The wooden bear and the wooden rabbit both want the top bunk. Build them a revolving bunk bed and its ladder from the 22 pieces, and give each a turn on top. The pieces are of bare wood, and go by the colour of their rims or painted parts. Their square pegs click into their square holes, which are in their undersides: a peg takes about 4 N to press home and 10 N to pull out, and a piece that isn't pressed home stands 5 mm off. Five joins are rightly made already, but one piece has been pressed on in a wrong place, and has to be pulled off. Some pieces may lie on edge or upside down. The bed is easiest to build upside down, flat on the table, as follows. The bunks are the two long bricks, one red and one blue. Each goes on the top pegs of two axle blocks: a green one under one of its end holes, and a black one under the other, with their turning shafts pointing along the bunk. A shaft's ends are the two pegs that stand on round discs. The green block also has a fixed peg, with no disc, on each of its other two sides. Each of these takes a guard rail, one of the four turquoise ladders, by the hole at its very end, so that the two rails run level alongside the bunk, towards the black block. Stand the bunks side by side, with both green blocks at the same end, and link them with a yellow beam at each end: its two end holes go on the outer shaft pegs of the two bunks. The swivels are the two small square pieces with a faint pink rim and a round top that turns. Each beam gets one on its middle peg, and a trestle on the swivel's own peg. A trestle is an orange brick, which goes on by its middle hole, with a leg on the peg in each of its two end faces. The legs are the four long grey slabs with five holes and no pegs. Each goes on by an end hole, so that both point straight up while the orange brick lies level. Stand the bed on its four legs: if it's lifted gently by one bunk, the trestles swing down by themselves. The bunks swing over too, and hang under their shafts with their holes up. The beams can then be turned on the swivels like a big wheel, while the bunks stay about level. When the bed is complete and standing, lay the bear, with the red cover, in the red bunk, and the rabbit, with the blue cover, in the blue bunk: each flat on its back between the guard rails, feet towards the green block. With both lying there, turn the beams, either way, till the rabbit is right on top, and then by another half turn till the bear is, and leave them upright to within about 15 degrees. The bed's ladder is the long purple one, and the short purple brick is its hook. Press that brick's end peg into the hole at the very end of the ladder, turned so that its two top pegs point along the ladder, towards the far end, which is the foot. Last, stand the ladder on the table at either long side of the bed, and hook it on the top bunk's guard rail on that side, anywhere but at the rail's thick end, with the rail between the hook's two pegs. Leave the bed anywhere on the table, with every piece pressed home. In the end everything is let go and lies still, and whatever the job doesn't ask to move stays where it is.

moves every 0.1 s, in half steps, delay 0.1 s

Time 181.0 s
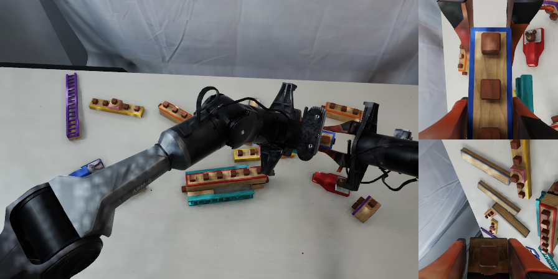C556 R561641343445558561478560423031 L545634341564568536477562425031

R510500502
R510502504
R510502502
R510502504
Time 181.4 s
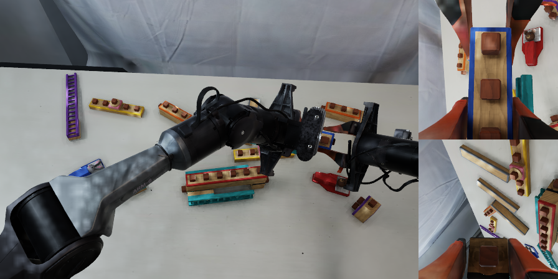C556 R561640342444557560478560423031 L545634341564568536477562425031

R510502504
R510502504
R510502504
R508502504
R508502504
R508502504
R506502504
R506502504
R506502504
R506502504
R506502504
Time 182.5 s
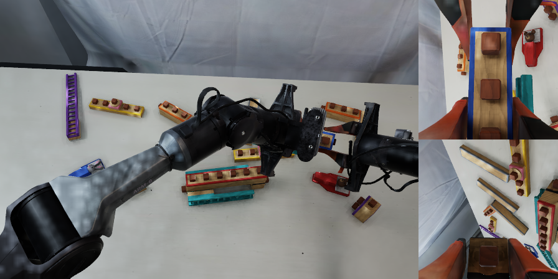C556 R561640342444557560479560423031 L545634341564568536477562425031

R504502504
R504500502
hold
R502498500502504500490 L498500502
R500496496 L498504502
R496490494 L496510502498500502490
R492486490502500502490 L494516504498500504490
R485484485 L490530504496500508490
R477482481498496506490 L488544505496500510490
R475482481498494508490 L486554505495498512490
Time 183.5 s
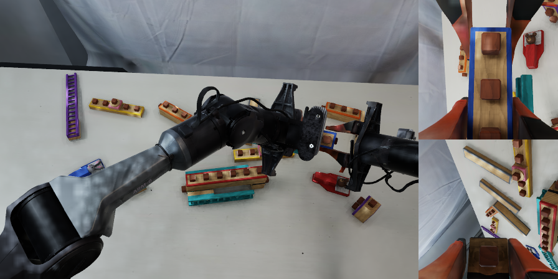C556 R562639342446557561478561424031 L545633340565567536477562425031

R471484481501490512490 L484562507495498514490
R471484481500490510490 L484560507493498514490
R473484483500490508490 L484560507495498514490
R473484483500492506490 L484562509495498514490
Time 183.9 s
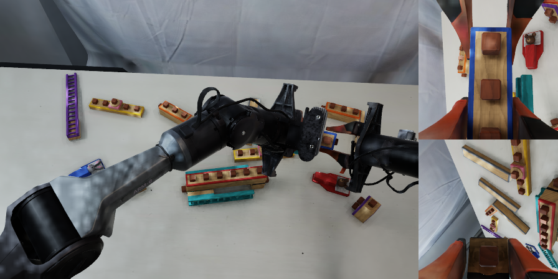C556 R562639341445557561478560423031 L546634340565567536477562425031

R473484483500492506490 L482564509493498516490
R473484485500492508490 L482562509495500516490
R471484485500492508490 L482562509495500516490
R480488491500496506490 L486546509497500512490
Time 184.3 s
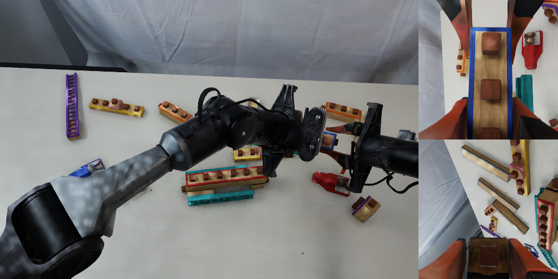C556 R562639341445557561478561424031 L546634340565568536478561424031

R486492495500498504490 L488534507498500510490
R490496498502498502490 L490526506498500508490
R492498500502500502490 L490518504500500506490
R494500502 L492514504
R498502504500502500490 L492510504500500504490
R500502504 L494504502
R500504504500504498490 L494502502502500504490
R504506506 L496498502502500502490
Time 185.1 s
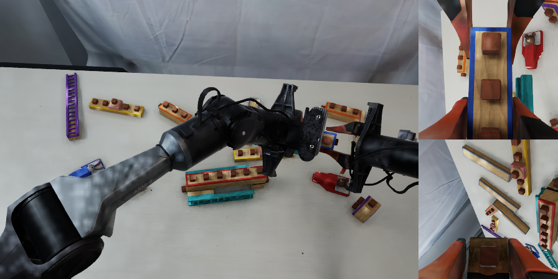C556 R562639341445557561478561424031 L546634340564568536477562424031

R506510508 L498494500
R506510508 L498494500
R506510506 L498496500
R506510506
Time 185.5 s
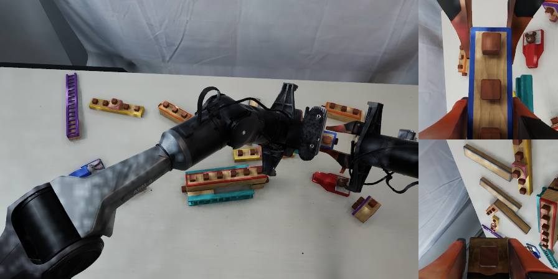C556 R561638341445556562478561424031 L545633341564568536477562425031

R506512506
R506512506
R506512506
R506512504
R504510504
R504510502
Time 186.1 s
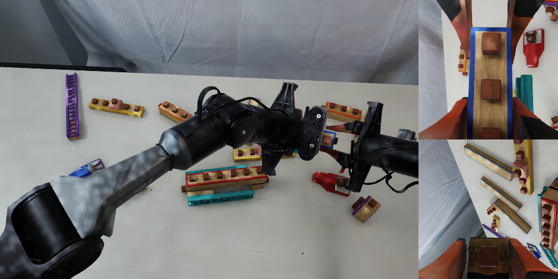C556 R561638341445556562478561424031 L545633341564568536477562425031

R504510502
R504508502
R506508502
R506506502 L502496498
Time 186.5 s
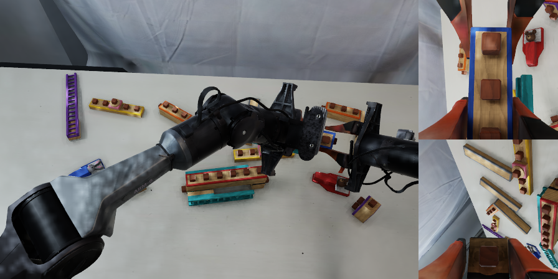C556 R561639342445556562478561424031 L545634341563568536477562425031

R504504502 L502496498
R504504502 L502496498
R504504502 L500494498
R504502502 L500494498
R504502502 L500494498
R504502502 L502496498
R500500500 L502498500
R494496500500500502490 L504502504
R496498500 L502502504
R498498500 L500500502
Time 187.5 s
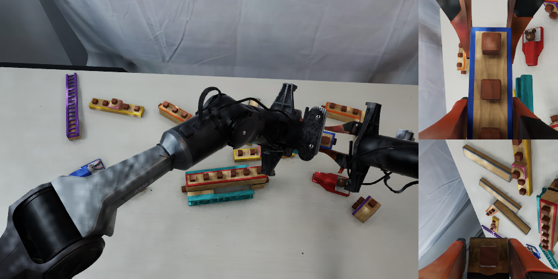C556 R561639342445557562478561424031 L545634341563568536477562425031

R498498498500500502515
R498498498500500502515
R498498498500500502512
R484494495500496504500 L506502498
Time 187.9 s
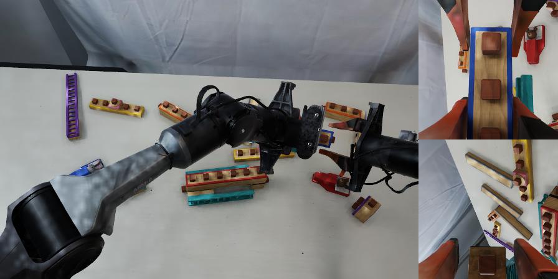C556 R564640343449558564476562425044 L544634342563568537477562425031

R476490491500492506500 L510502494
R478490491500492506500 L508502494
R480490493500494506500 L506502496
R495480484500494504500 L506502496
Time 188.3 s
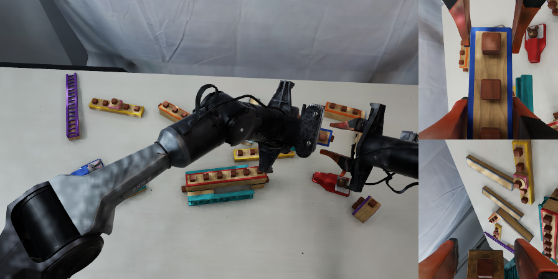C556 R563640342448557563476561425044 L544634342563568537477562425031

R511472475 L506502496
R524458465 L506502498
R536448460 L504502500
R525444475 L472498503490484496490
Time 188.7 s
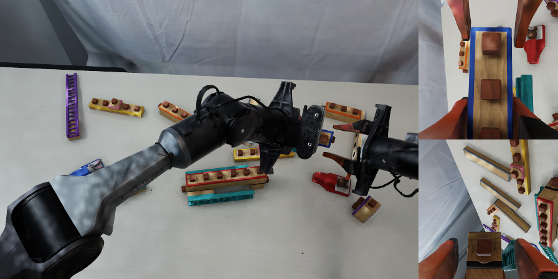C556 R565635337445556562476560424044 L544634342563568537477562425031

R512442489 L442492505478470495490
R504460500 L408492500463454490490
R504476500 L386492497455444488490
R504488500 L389510481449438488490
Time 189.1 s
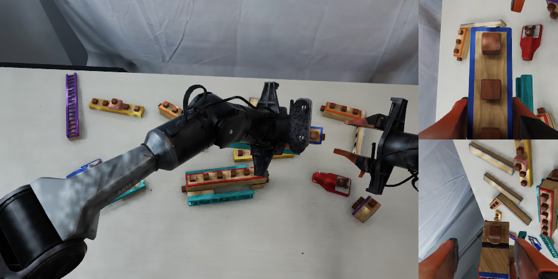C556 R566629336445556562476560424044 L537633340560570538492552415031

R504490500 L406528464446438491490
R504490502 L461560440444450495490
R504490502 L510584419444460497490
R504492500 L558596405454480502490
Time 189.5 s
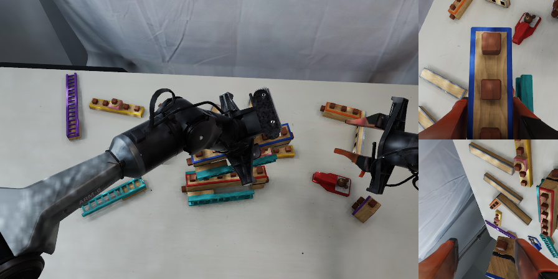C556 R566629336445556562476560424044 L526637333553577534527523406031

R502494500 L584604402464496506490
L594606406474508509490
L598598409480512507490
L598588407484516505490
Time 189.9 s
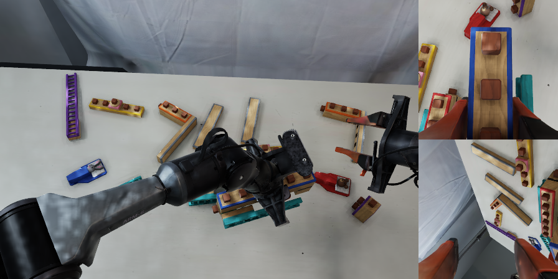C556 R566628336446556562477561424044 L541654316550584520524508403031

L598586403488518505490
L586582406490518504490
L574582408492516504490
L554570423492512504490
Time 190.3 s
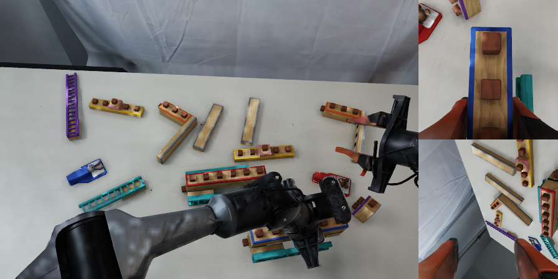C556 R566628336446556562477561424044 L556668300550586509512504401031

L543558438494508502490
L528546455494506502490
L521538469
L511532483
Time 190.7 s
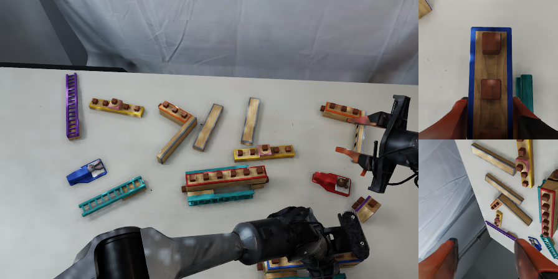C556 R566628336446556562477561424044 L562677291549587504506501400031

L504530496
L500520500
L498514500
L494510500
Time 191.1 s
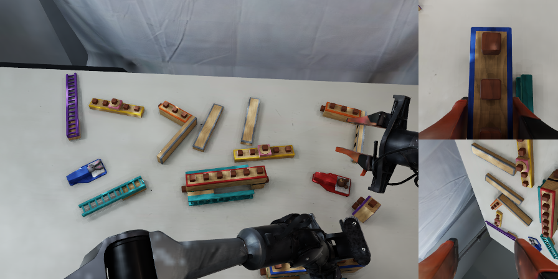C556 R566628336446556562477561424044 L563680290550586504507501400031

L494510498
L494512498
L494512498
L494510498
L494508498
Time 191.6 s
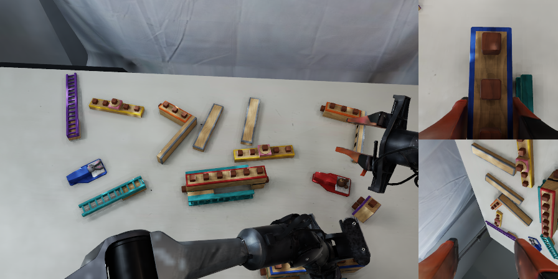C556 R566628336446556562477561424044 L563680290550587504507501400031

L496504498
hold
hold
hold
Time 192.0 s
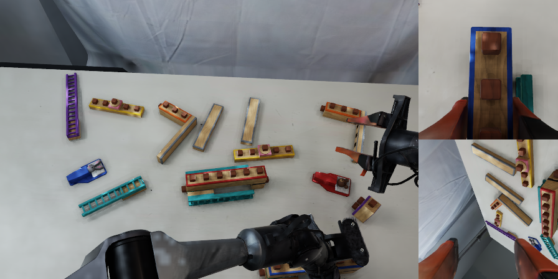C556 R566628336446556562477561424044 L563681290549587504507501400031

L498502500
L500504500
L500502500
hold
L500500500500502500515
L500498500500502500515
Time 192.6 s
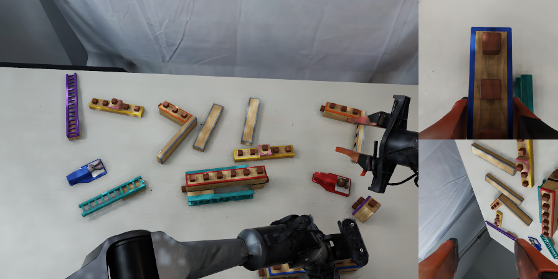C556 R566628336446556562477561424044 L563681290549587504507500400032

L500498502500502500512
hold
hold
hold
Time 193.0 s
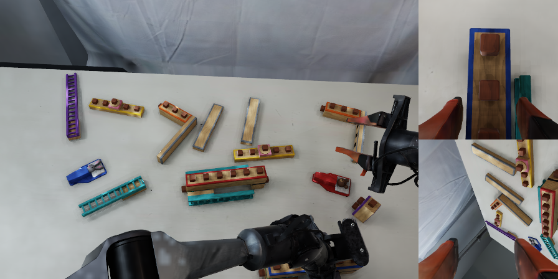C556 R566628336446556562477561424044 L563681290549587504507500400045

L490482498
L480466497
L462432498
L444408499
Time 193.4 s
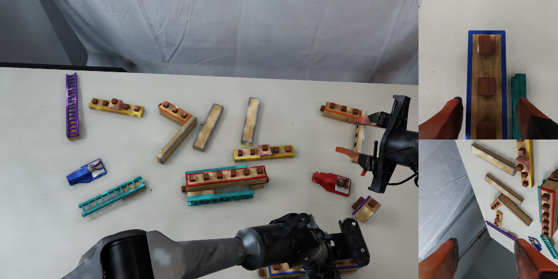C556 R566628336446556562477561424044 L562677289550587503506500400045

R492518490492498498500 L419412534502494506500
R481534479486496499500 L401428571505490512500
R470556463476492499500 L387462603505486520500
R460574450470490499500 L377486620505484524500
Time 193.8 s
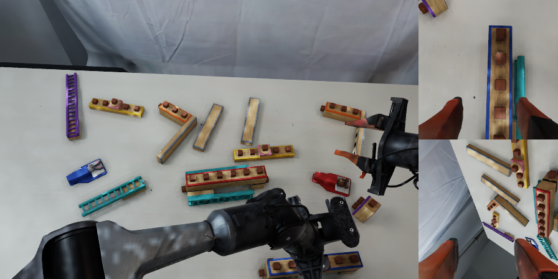C556 R565630335446559560478558422044 L550662295548587505510500400045

R457584438466488498500 L373502620503484526500
R457588432464488496500 L371508616501484526500
R461586426464488494500 L365514608501484526500
R462584424464488494500 L361518601499484526500
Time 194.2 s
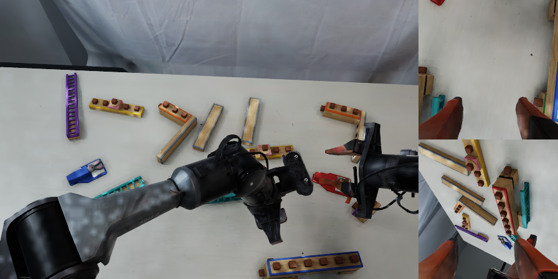C556 R558642325442569544485543411044 L531660315537592510520503402045

R468582419466488492500 L354524591497484528500
R470580417465488490500 L350526583495484526500
R476576415467488488500 L345532571493484526500
R480572415467488488500 L343536561493484524500
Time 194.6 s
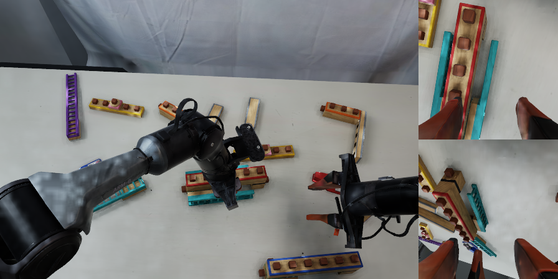C556 R552655310442579522496523403044 L505663332522597511531504405045

R486564421471490487500 L340540549489484525500
R489558426473490489500 L338544540489484525500
R493550434477492489500 L341544525487484523500
R495542444482492491500 L348544513487486521500
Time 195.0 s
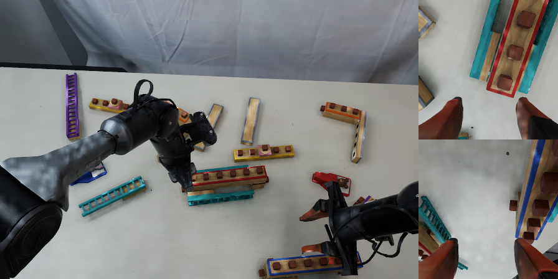C556 R549664298446584507503509400044 L480669340511599508541502409045

R498536452484494491500 L372540502487488517500
R498532458488496493500 L394534497489492515500
R498528466490496494500 L420528492490494510500
R499526472492496494500 L436524491490496508500
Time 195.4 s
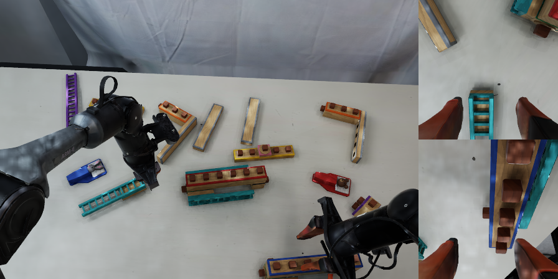C556 R549667293449586500506503400044 L464673341505600502547500412045

R497524480494498496500 L458526492494498506500
R495526484496500496500 L472528493496500506500
R497522488 L484526491496502504500
R498518492 L488520495
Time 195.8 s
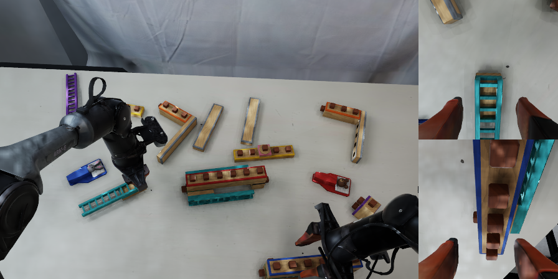C556 R548669291450587498508502400044 L458675340503600500549498413045

R498514492 L490516496
R498512492 L490516496
R498512492494502500500 L490516496
R498512492494502500500 L490516496
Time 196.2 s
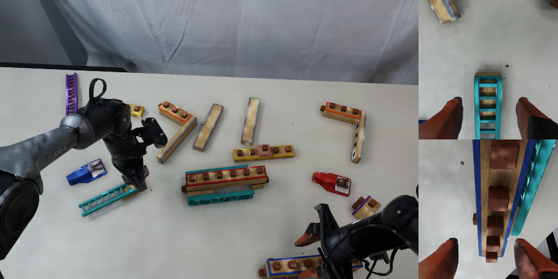C556 R548670291451587498508502400044 L458676340503600499548498412045

R498510494 L492512496
R498506496 L494506498
L496502500
hold
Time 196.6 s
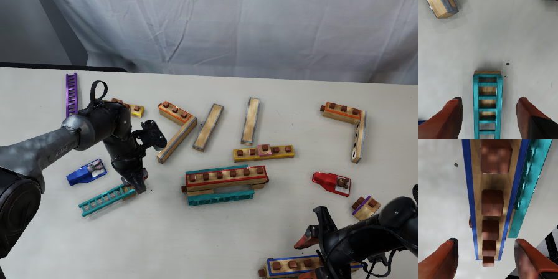C556 R548671290451587497508500400044 L457677339502600498548498412045

hold
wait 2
R492514498 L502518500502500502500
R484526497 L502532498
R482532497 L500538500
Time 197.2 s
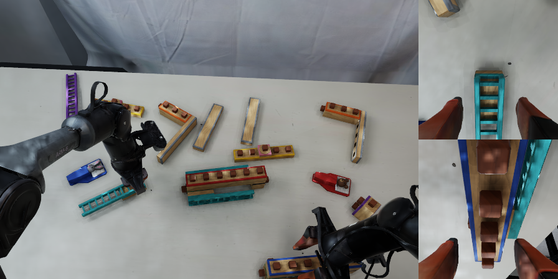C556 R547672289451587496507499400044 L457679340501600499547498412045

R488522501 L502528500
R490518502 L504522500
R490516502 L506518500
R490518500 L506518500
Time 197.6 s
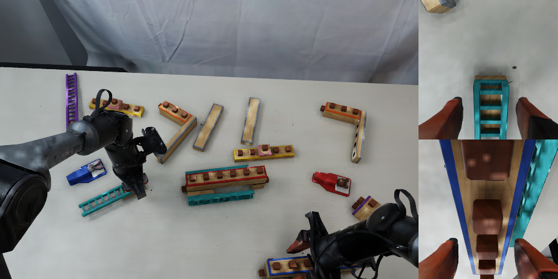C556 R545677289451587496506499400044 L456684339501600499547499412045

R490516500 L506518500
R492514500 L506516498
R494512500 L506514498
R494512500 L506514498
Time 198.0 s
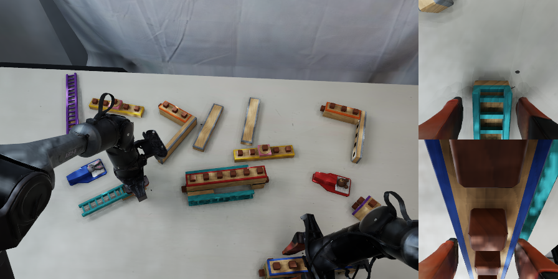C556 R543679289451587496506499400044 L456687339501600499547499412045

R496508500 L506508498
L506504498
R500500500 L506500500
R500498500 L506498500
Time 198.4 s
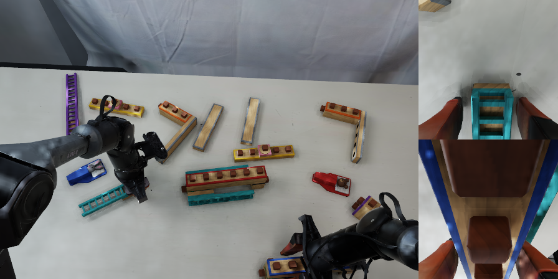C556 R543680289451587496506499400044 L456688339501600499547499412045

R500498500500498500460 L506498500500500500460
R500498500500498500460 L506498500500498500460
R500498498500498500469 L504498500500498500470
R500498498500498500469 L502498500500498500470
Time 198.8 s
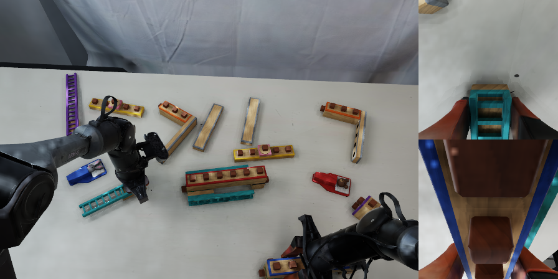C556 R543680289451587496506499400031 L457688339501600499547499412031

R500498500500498500469 L502498500500500500470
hold
hold
hold
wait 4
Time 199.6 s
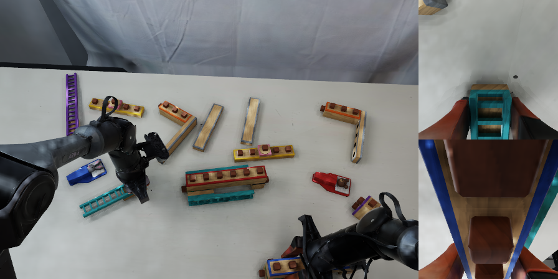C556 R543680289451587496507499400031 L457688339501600499548499412031

hold
hold
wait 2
R500486502 L500480502
R498476502 L500462502
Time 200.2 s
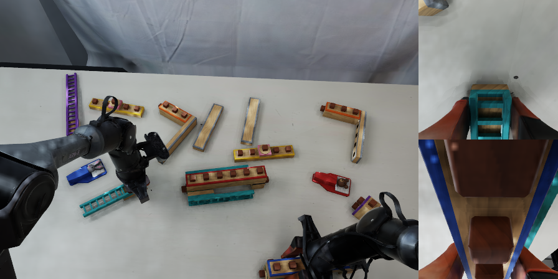C556 R543680289451587496507499400031 L457688340501600500548499412031

R498458504 L512434501500490496490
R498446504502500502490 L526414499498480490490
R509452520516494495490 L554420497495460480490
R518464533528488489490 L580432494491444468490
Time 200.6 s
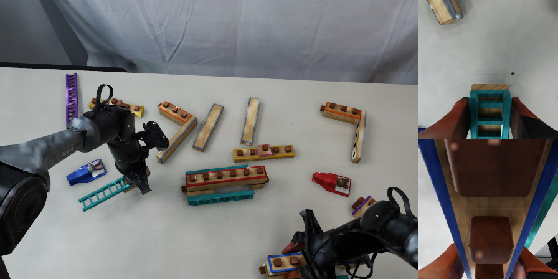C556 R542674290451587496509500400031 L459679341503600500553499415031

R526478549539484482490 L596446492484436463490
R529486559547482478490 L602452491482434461490
R531490567551480476490 L604452491478434461490
R533488573555480475490 L604454491474434461490
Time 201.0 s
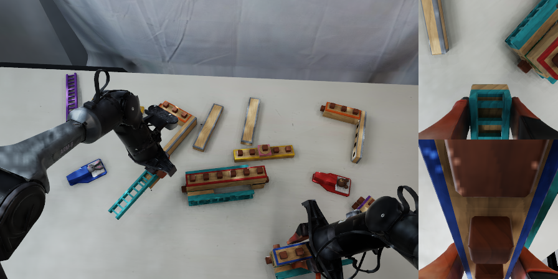C556 R546670295458590507519516403031 L474670341522598499577482438031

R531484573555480473490 L604454491470436461490
R532482575555480473490 L602456491466438460490
R529478573553480472490 L602456491462440460490
R529474571553478472490 L602454491460442460490
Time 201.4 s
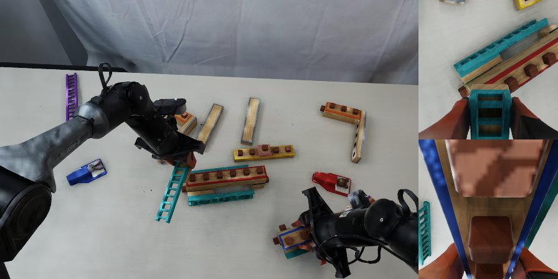C556 R550668306468591528535539415031 L493661341545589497587456477031

R529468571553478472490 L600452491456444460490
R529464571555478469490 L598450491454446460490
R527460569555478469490 L596448494452448460490
R527456567555480467490 L594448494450450462490
